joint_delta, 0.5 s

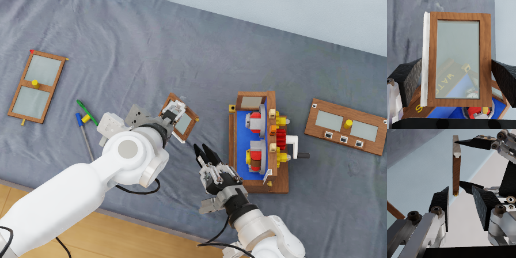R joints -36 60 -53 91 -98 -24 -10, 437 142 214, 69 69 -20, -40 60 70, 26. L joints 50 -45 7 -106 -130 -21 -48, 497 214 189, 59 -13 -80, 76 -26 60, 72. Camera 85 59 1417, 31 9 -95, 27 -96 0

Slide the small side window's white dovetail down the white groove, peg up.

R476505532497482519503499 L513491493480496471501459
